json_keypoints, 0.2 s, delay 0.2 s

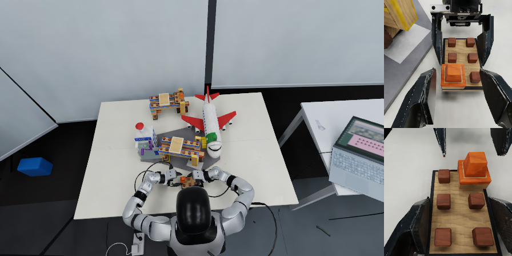R 254 14 18, -6 86 -50, 100 7 0, 63. L 263 60 57, 6 -86 -51, -100 -7 1, 48. Camera -83 6 1153, 52 -3 -85, -9 -100 -2
{"right": {"points": [260.9, -89.9, 78.3, 212.6, 11.0, 18.1, 295.7, 16.6, 18.2]}, "left": {"points": [256.0, 163.3, 117.8, 229.0, 57.7, 56.9, 297.1, 62.6, 56.5]}}

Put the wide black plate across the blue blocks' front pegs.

{"right": {"points": [258.3, -91.1, 74.8, 215.3, 9.9, 14.5, 286.2, 14.7, 14.0]}, "left": {"points": [255.2, 160.3, 116.8, 228.6, 54.4, 56.6, 296.3, 59.2, 56.4]}}
